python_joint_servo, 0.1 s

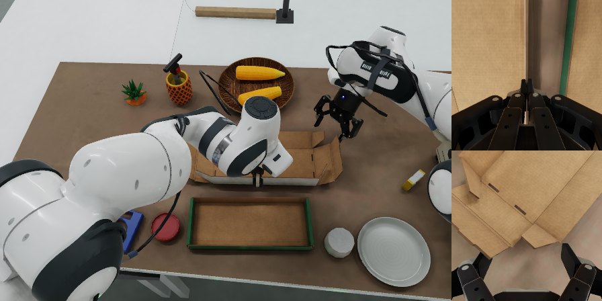R joints 1 37 9 -83 17 105 -127, 612 -188 58, -34 31 -89, 73 68 -5, 86. L joints -44 13 1 -121 0 135 47, 450 22 56, 4 1 -100, -100 -4 -4, 4. Camera -4 16 949, 52 10 -85, 10 -99 -6
right.servo_j([0.017, 0.645, 0.157, -1.456, 0.290, 1.828, -2.210])
right.gripper.move(0.086)
left.servo_j([-0.768, 0.235, 0.025, -2.106, 0.000, 2.354, 0.821])
left.gripper.move(0.004)

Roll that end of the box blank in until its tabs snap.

right.servo_j([0.066, 0.771, 0.127, -1.314, 0.233, 1.763, -2.111])
left.servo_j([-0.763, 0.278, 0.019, -2.092, -0.025, 2.385, 0.830])
left.gripper.move(0.000)
